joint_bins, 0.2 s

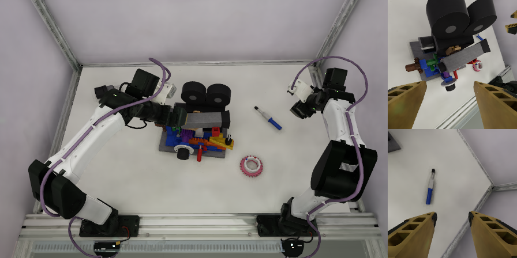R joints -18 92 74 -39 -17 -63, 405 -380 166, 58 12 -81, 66 -66 37, 53. L joints -30 85 84 -56 16 -14, 302 81 237, 30 -50 -81, -41 -84 36, 80. Camera -159 -4 966, 49 2 -87, 0 -100 -2

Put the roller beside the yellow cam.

130 138 125 129 124 143 145 128 128 128 128 128 128 219
